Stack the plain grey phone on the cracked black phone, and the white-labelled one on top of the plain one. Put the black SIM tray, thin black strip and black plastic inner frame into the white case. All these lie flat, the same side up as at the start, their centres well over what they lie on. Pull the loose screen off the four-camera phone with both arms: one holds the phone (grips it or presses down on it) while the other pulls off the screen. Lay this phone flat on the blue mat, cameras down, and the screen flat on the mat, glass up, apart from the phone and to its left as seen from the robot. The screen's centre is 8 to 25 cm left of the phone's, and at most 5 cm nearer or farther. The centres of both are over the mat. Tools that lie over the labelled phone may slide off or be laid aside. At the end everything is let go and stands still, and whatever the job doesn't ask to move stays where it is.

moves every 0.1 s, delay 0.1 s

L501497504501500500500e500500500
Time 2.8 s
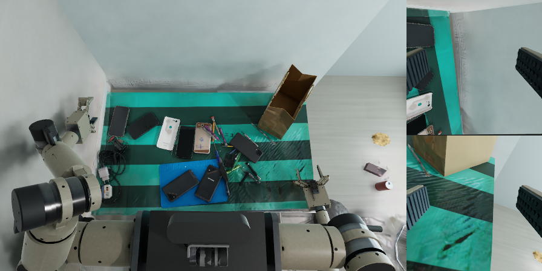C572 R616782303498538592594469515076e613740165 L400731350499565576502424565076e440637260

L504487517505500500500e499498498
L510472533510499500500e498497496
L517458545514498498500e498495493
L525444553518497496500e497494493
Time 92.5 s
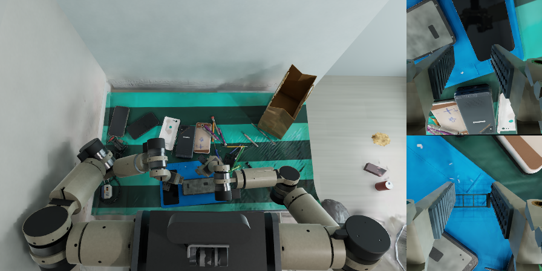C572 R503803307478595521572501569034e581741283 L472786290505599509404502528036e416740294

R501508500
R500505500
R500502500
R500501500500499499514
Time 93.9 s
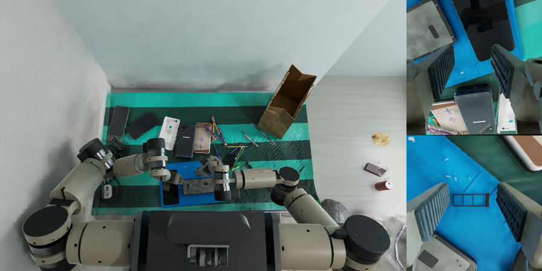C572 R503804307479596521572501570045e581741283 L472786290505599509404502528036e416740294

R505482498496507500477
R511480497492514500477
R516478496492516500484
R520478495492516499500
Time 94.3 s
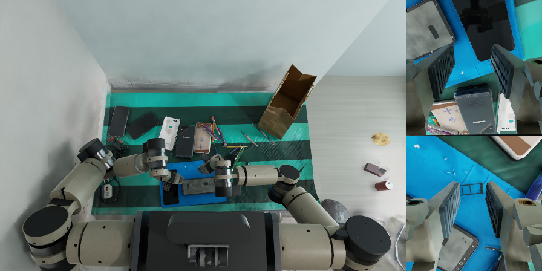C572 R507797305482597516581505559024e580739284 L472786290505599509404502528036e416740294

R524479494491516499500
R526478493492516500500
R515488496496509501500
R503497500
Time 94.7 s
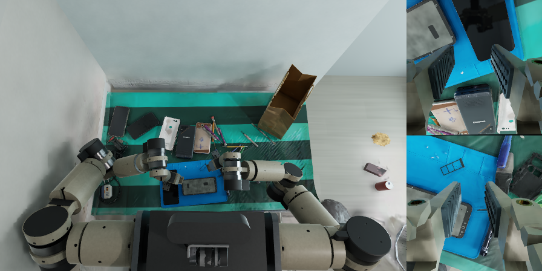C572 R516788303486599508592510538023e582738286 L472786290505599509404502528036e416740294

Re501497503
hold
hold
hold
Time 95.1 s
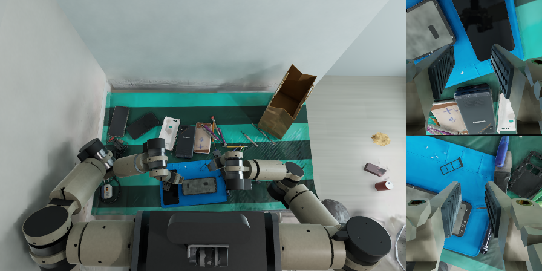C572 R517788303485599508592511538023e583738287 L472786290505599509404502528036e416740294

hold
R503502499498502500500e501500501
R510505498495508500500e507504500
R520508496491516501500e515510499
R529511494487523501500e523515498
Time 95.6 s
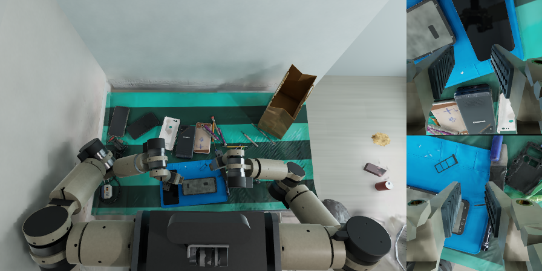C572 R520789302485599504595513528023e586740286 L472786290505599509404502528036e416740294

R535512492484528500500e527517497
R538512491483530500500e530518495
R540512490483531499500e533519492
R540511489483531498500e532517490
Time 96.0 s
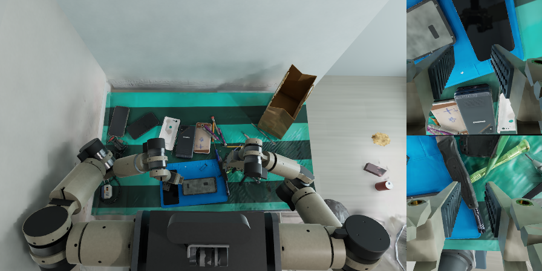C572 R535794298483598487597515482023e597747284 L472786290505599509404502528036e416740294

R537509489485528497500e530515490
R532507490488523497500e525512490
R525505492491517498500e519509491
R515503496494510498500e512505495
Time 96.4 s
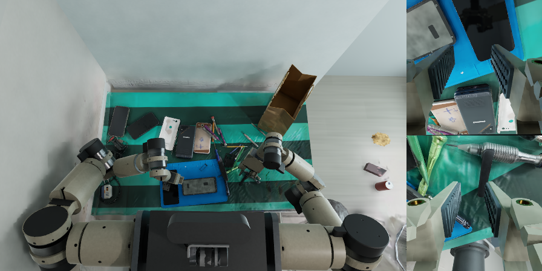C572 R549797294478594474583504445023e609753280 L472786290505599509404502528036e416740294

R505501499498504499500e504501499
hold
hold
hold
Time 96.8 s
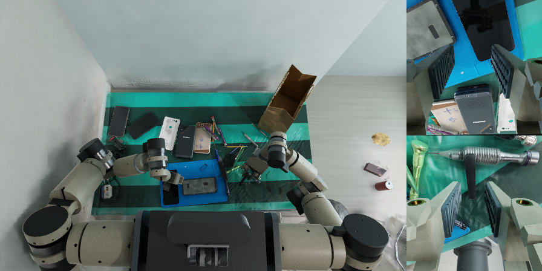C572 R552798293478594473580501440023e611754279 L472786290505599509404502528036e416740294

hold
L504501501499501499500e500500500
L516505505499506498500e504498501
L530509509501512498500e510494501
L539512513502516498500e516491501
L543515518503518498500e517490501
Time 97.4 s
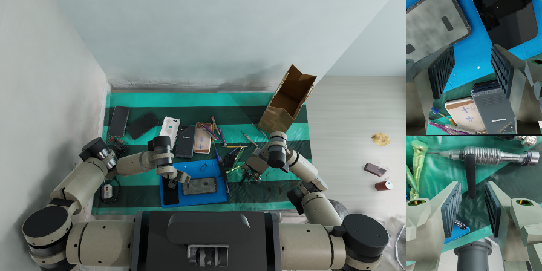C572 R552798293478594473580501440023e611754279 L482788293509599509409505540036e419738294

L542517521504519498500e518490501
L538517522505519499500e517490500
L532515522506516499500e515490500
L524511518506513499500e512492500
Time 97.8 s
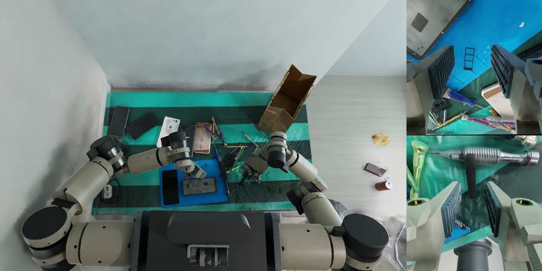C572 R552798293478594473580501440023e611754279 L500796302515598512424504565036e426734294

L513507511504508500500e507495499
L504503504e504498499
hold
hold
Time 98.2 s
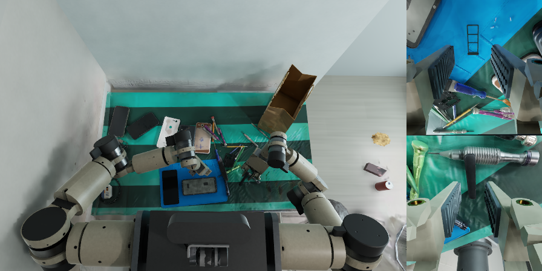C572 R552798293478594473580501440023e611754279 L505798305517597515430501572036e429732294

hold
hold
L502505502500500500486
L503509503500500501486
L502510502500500501490
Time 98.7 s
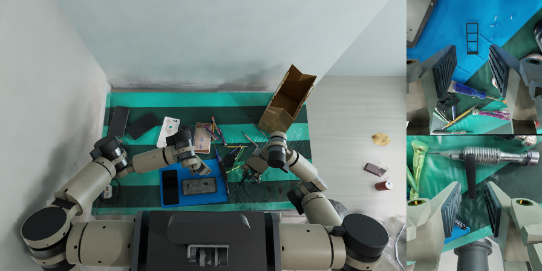C572 R552798293478594473580501440023e611754279 L505800306516598515430500572027e429732293

L502509501
R499502498 L501506501
R497505497 L501503500
R496505496 L500503500
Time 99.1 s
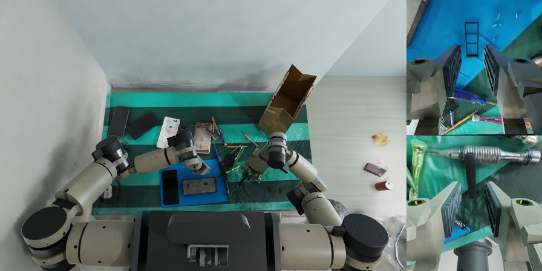C572 R552798292478594473580501439023e611754279 L506803307516598515430500572022e430733293

R497505496499499500500 L500503500
R497504497 L500502500
R497504498 L500502500
R498504498 L500502500
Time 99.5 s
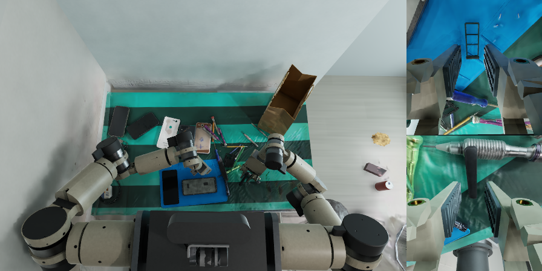C572 R550800291478593472580501440023e610755278 L506804307516598515430500572022e430734292

R498503497500499500500 L500502500
R498503498
R498503498 L500501499
R499501499 L500501499
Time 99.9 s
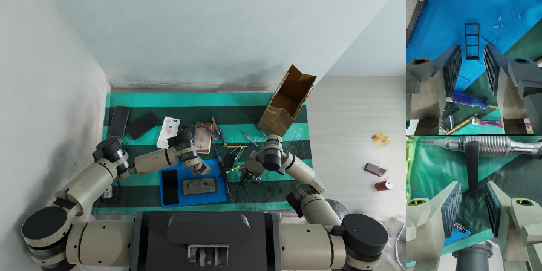C572 R549802290478593472580501440023e610756277 L506804307516598515430500572022e430734292

R500501500 L500501500
R500503500
R500503500 L500501500
R500502500
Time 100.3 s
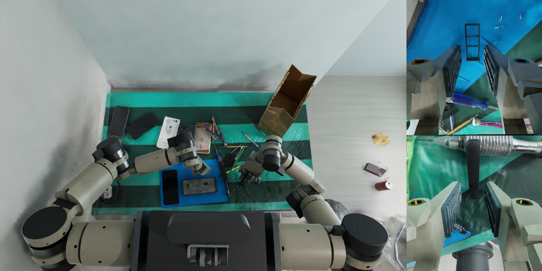C572 R549803290478593472580501440023e610756277 L506805307516598515430500572022e430734292

R500502500 L500501500
R500503500 L500502500
R500503500
R500502500
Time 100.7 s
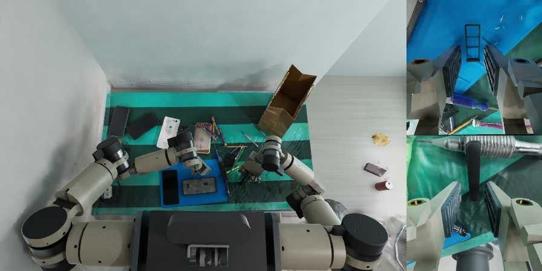C572 R549804290478593472580501440023e610756276 L506805307516598515430500572022e430734292

R500502500
R501502500 L500501500500501500492
R501502500 L500501500500501500492
R500503500 L500500500500500500494
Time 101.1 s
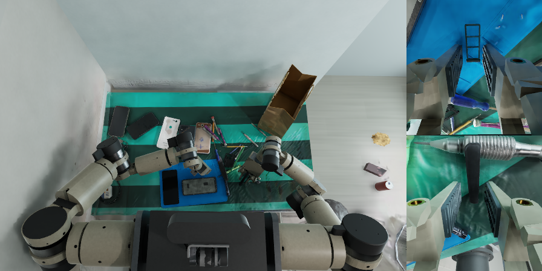C572 R549804290478593472580501440023e610757276 L506805307516598515431500572017e430734292

R500502500
R500500500500499500478 L500500500500500500485
R500500500500499500478 L500500500500500500485
R500500500500500500488 L499500500500500500492
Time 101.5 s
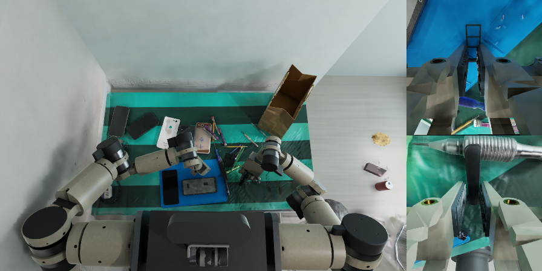C572 R549805290478593472581501441011e610757276 L506805307516598515431500572007e430734292

R500500500500500500492 L500500500500500500495
R500500500500500500492 L500500500500500500495
R500500500500500500492 L500500500500500500495
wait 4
R500499500 L500499500
R500497500 L500497500
R500493500 L500492500
R500488500 L500488500
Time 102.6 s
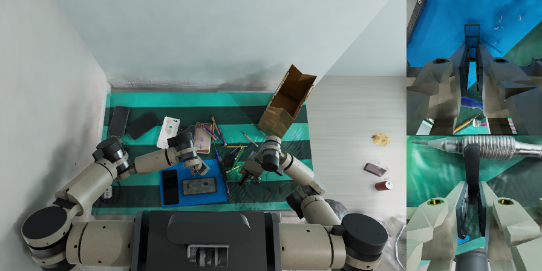C572 R549804290478593471580500441009e610756276 L506804307516598515431500572006e430734292

R492482501501502500492 L494483505501492502495
R484478502501504500492 L487478510502485504495
R476477503500504501492 L482476515503483504495
R471477504500504501492 L478476518503483505495
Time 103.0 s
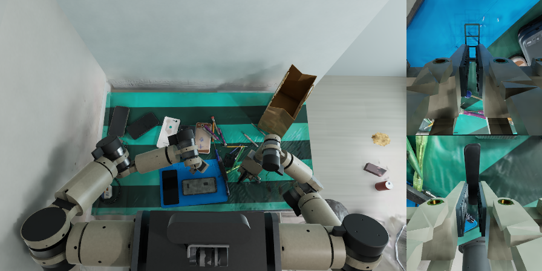C572 R545796291477594473578501437009e606754279 L502797309509598519421496561006e431730294

R482486502 L487486511502491503495
R495496501 L498496503
hold
hold
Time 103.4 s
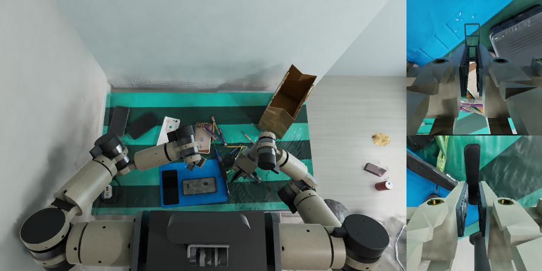C572 R539792292476593474576501435009e601751282 L497792313504598522415492551006e431727295

hold
L482504517501494501495e490504503
L439513551503479505495e469511508
L402517570505469509495e454515509
L415512552504476508495e462511506
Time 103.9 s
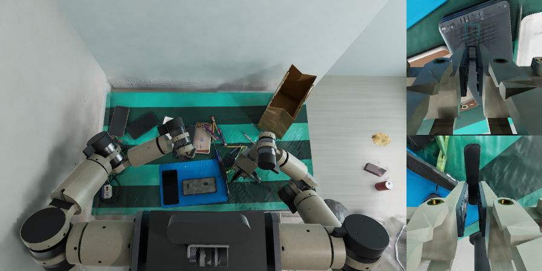C572 R539792292476593474576501435009e601751282 L480795328493597525406485532006e425729297

L463505520501490503495e483505502
L493501503
hold
hold
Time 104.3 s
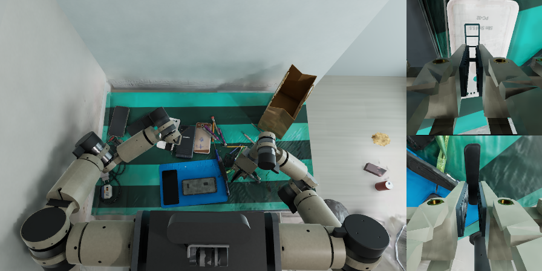C572 R539792292476593474576501435009e600750282 L465797337485596526404480517006e416732298

hold
R492501499e496497502
R472503499498499500492e485489507
R451506500497500500492e473480511
R442509504499501500492e467474512
R445511508501503499492e466472510
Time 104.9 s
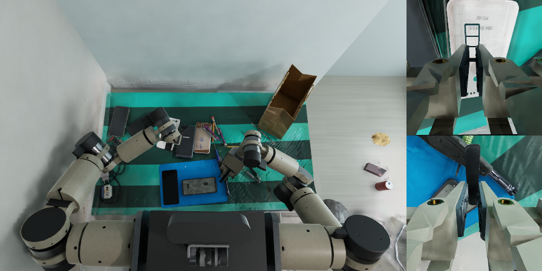C572 R523794292475592471576500435009e593745285 L465797337485596526404480517006e416732298

R457510511503504499492e471476506
R475507510503503499492e482484503
R491503504e492493501
hold
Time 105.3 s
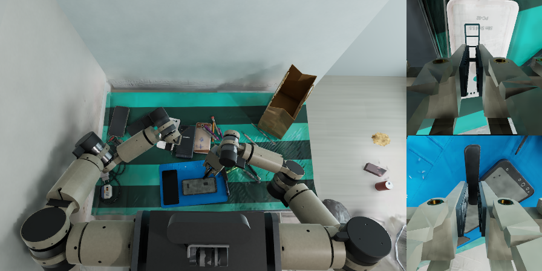C572 R508797296475593475573501432009e583737288 L465797337485596526404480517006e416732298

hold
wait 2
R500504500 L500505501
R500508500 L500510501
R500510500499501500492 L499511500
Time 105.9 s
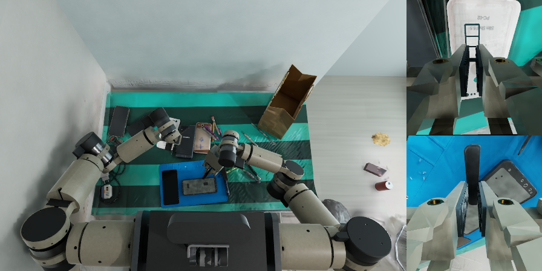C572 R507798296475594475573501432009e583737287 L465799338485596526403480517006e416733298

R500510500 L499511500500501500495
R501509500 L499509500
R501507500 L500507500
R500505500 L500504500
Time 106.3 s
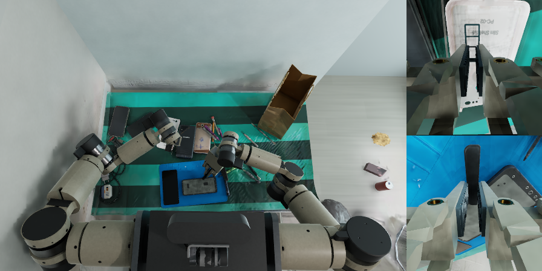C572 R507802296475593475572501431009e583738286 L464803338485596526404480518006e416734297

R500503500 L500502499
R500501500500500500514 L500501500500500500514
R500500500500500500511 L500500500500500500514
R500500500500500500509 L500500500500500500511
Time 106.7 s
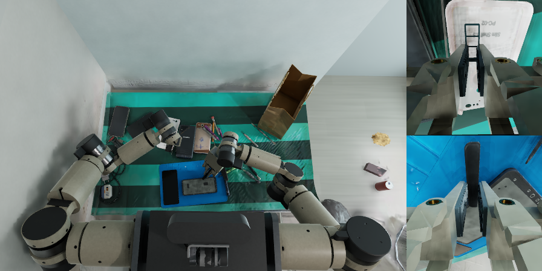C572 R507803296475593475572501431014e583739286 L464804338485596526404480518012e416735297

hold
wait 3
R500499500 L500499500
R500497500 L500497500
R500491500e502493506 L500491500
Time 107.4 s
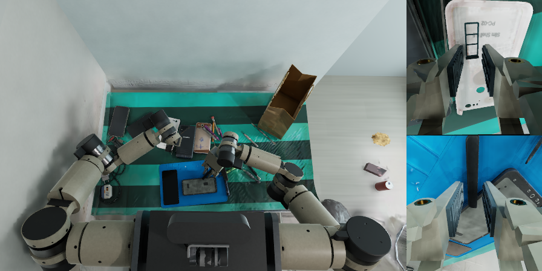C572 R507803296475593475572501431018e583738286 L464804338485596526404480518018e416735297

R500486500e502491508 L500486500
R504483504501507497540 L505482496499507498500
R507480506502515494540 L509480492498513496500
R510478508503517494540 L513479489498514495500
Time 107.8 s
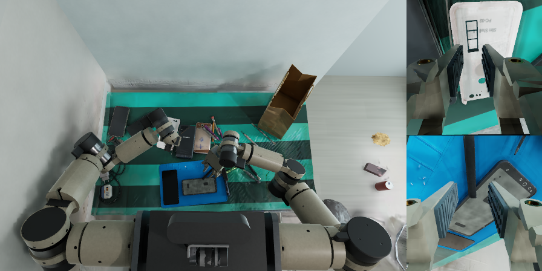C572 R509797297476594477566499425039e584736289 L466797336489596525405483526018e414733298

R512478510502516495528 L516479486498514495500
R515479512502516495515 L519479483498514495500
R516479513503517494506 L521479480498515495500
R509488507501509497500 L512488489499508498500
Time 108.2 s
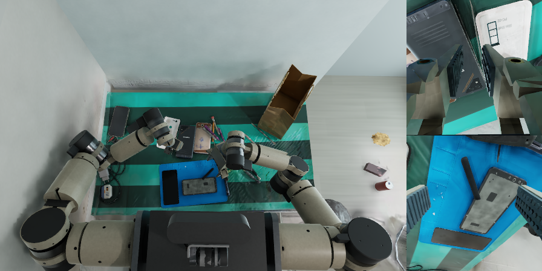C572 R515788301480597486545496411075e586733291 L473788329502597523412491546018e412731300

R502497502 L502497498
R500500500
hold
hold
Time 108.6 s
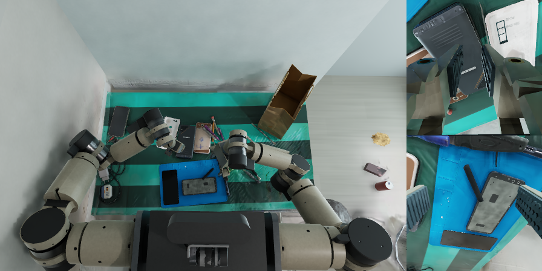C572 R516786303481597487541496409075e587733292 L475786327504597522414492550018e413730300

R503503503501504498500e500502499
R511513510501514494500e502506497
R521523517502525491500e504512494
R528528521504531489500e506516492
R530529519504531489500e505515491
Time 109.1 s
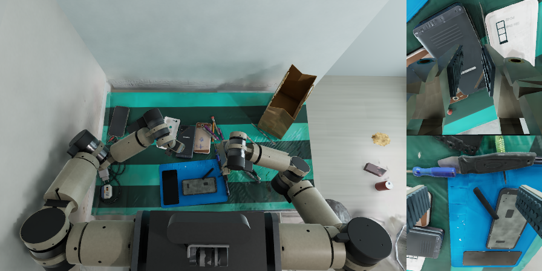C572 R523793309488599495513496401075e588736290 L475786327504597522414492550018e413730300

R527524515504526491500e505513492
R517515508503516495500e503509495
R506506502501506498500e501503498
hold
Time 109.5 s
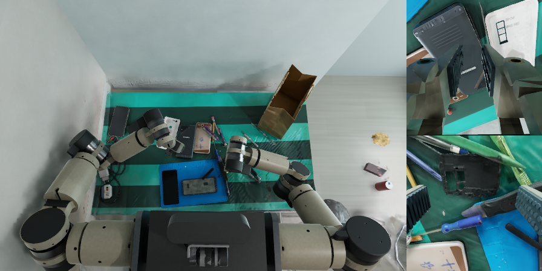C572 R532801314499600501482501402075e589740288 L475786327504597522414492550018e413730300

hold
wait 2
L510505492499502499500e506503497
L535518470498507498500e523511489
L561529444497512497500e540518479
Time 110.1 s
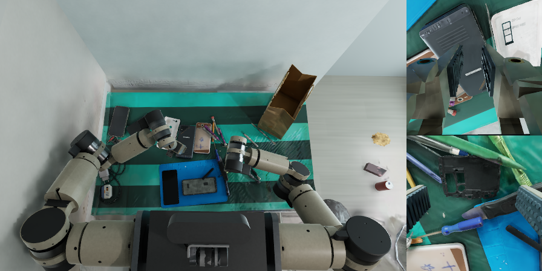C572 R533801314499600501481501402075e589740288 L479788324505598521415493552018e416731298

L572528429497514496500e549518472
L566518432498513495500e544514471
L544508454499509496500e529507480
L517502481499503499500e511502492
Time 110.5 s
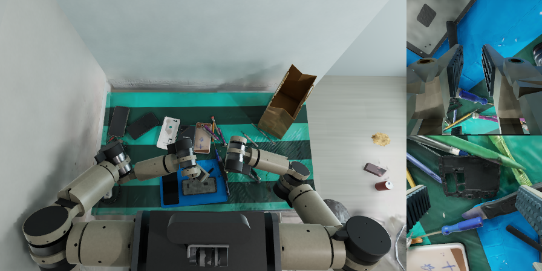C572 R533801314499600501481501402075e589740288 L505798297514598516426500567018e431738289

L503500497
hold
hold
hold
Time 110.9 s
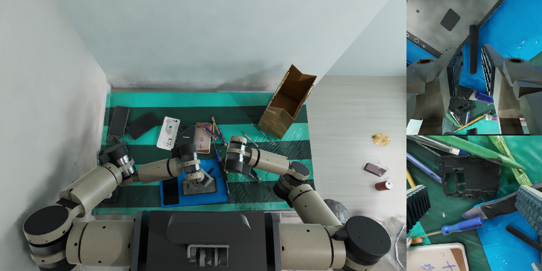C572 R533801314499600501481501402075e589740288 L507798295515598515427500568018e434738287

R500505503500497500500
R499510505500493500500
R500510505500494500500
R500511505500494500500
R499512505500493500500
